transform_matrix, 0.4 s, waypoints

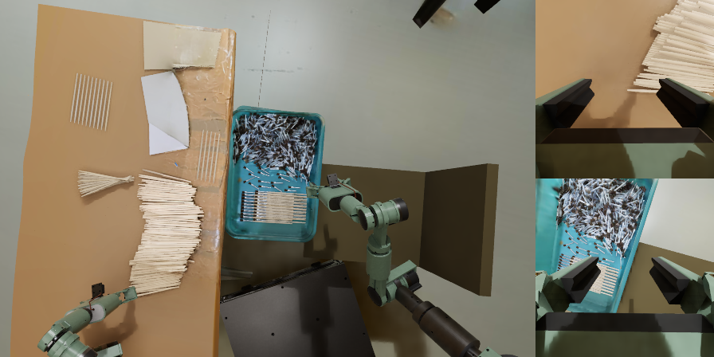R 525 -236 176, 32 8 -94, -11 -99 -12, 64. L 410 438 283, 0 -3 -100, -4 -100 3, 75. Camera 547 -58 1428, 4 -1 -100, -31 -95 0
right matrix: 0.941 -0.114 0.319 0.525 -0.146 -0.986 0.076 -0.236 0.306 -0.118 -0.945 0.176; gripper: 0.064
left matrix: 0.999 -0.037 0.003 0.410 -0.037 -0.999 -0.026 0.438 0.004 0.026 -1.000 0.283; gripper: 0.075

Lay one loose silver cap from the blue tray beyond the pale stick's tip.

right matrix: 0.851 0.280 0.444 0.581 0.216 -0.958 0.190 -0.123 0.478 -0.066 -0.876 0.121; gripper: 0.052
left matrix: 0.999 -0.036 0.003 0.410 -0.036 -0.999 -0.026 0.438 0.004 0.026 -1.000 0.283
